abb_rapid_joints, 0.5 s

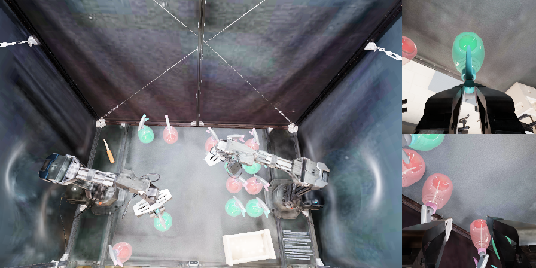R joints -16 1 -4 -9 77 -148, 158 -73 252, 24 20 -95, -67 74 -1, 42. L joints -10 -14 19 -16 74 -128, -118 157 218, -29 -14 -95, 50 -86 -3, 10. Camera -229 8 1245, 44 -2 -90, 2 -100 3
T_ROB_R: MoveAbsJ [-16.5,0.7,-4.3,-9.2,77.4,-148.1], vmax, fine, tool0;
T_ROB_R: g_MoveTo 41.8;
T_ROB_L: MoveAbsJ [-9.9,-14.0,19.1,-15.9,73.9,-128.3], vmax, fine, tool0;
T_ROB_L: g_MoveTo 10.0;

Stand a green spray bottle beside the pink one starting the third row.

T_ROB_R: MoveAbsJ [6.1,11.9,-23.7,-15.4,90.6,-131.2], vmax, fine, tool0;
T_ROB_R: g_MoveTo 41.9;
T_ROB_L: MoveAbsJ [11.2,-3.8,6.9,-18.9,78.5,-119.6], vmax, fine, tool0;
T_ROB_L: g_MoveTo 0.0;
